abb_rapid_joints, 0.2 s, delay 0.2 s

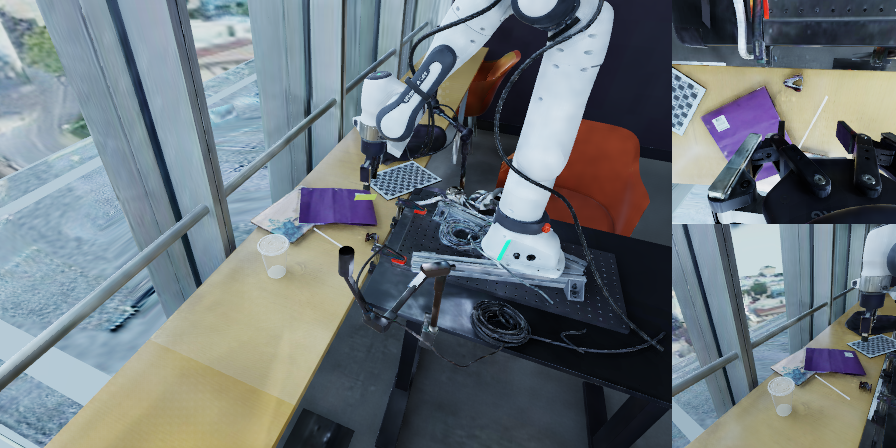R joints -1 1 -3 -149 -4 152 -4, 443 -34 249, 2 -2 -100, -5 100 -2, 66. Camera 87 993 935, 33 -71 -62, -91 -42 0
MoveAbsJ [-1.4,1.5,-3.0,-149.4,-4.3,152.4,-3.5], vmax, fine, tool0;
g_MoveTo 66.0;

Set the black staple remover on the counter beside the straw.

MoveAbsJ [-3.0,23.8,-2.2,-144.7,-1.2,169.0,-4.8], vmax, fine, tool0;
g_MoveTo 66.2;
